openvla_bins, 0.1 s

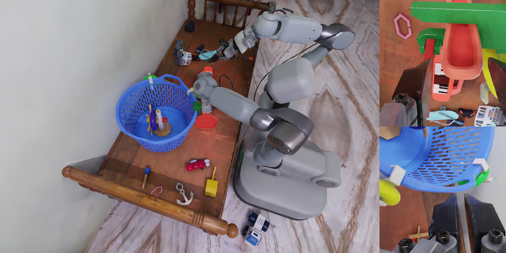R 103 -337 987, -76 32 56, -61 -66 -44, 7. L 92 -139 1070, 9 6 99, -99 5 9, 39. Camera 1180, 0 -51 -86

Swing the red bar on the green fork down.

131 133 133 123 127 121 0 123 134 121 133 127 130 103
